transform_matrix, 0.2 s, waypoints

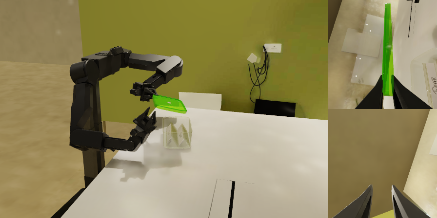R 445 -346 276, 45 -12 89, 88 -11 -46, 30. L 362 -76 257, 87 -49 -3, -14 -19 -97, 13. Camera 992 -1666 807, -32 88 -34, 94 34 0
right matrix: -0.151 0.881 0.448 0.445 -0.987 -0.109 -0.118 -0.346 -0.055 -0.460 0.886 0.276; gripper: 0.030
left matrix: -0.472 -0.137 0.871 0.362 -0.850 -0.190 -0.491 -0.076 0.233 -0.972 -0.027 0.257; gripper: 0.013

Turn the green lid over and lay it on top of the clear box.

right matrix: -0.156 0.877 0.454 0.446 -0.986 -0.116 -0.116 -0.350 -0.050 -0.466 0.884 0.275
left matrix: -0.386 -0.084 0.919 0.356 -0.907 -0.146 -0.394 -0.065 0.167 -0.986 -0.020 0.228; gripper: 0.000
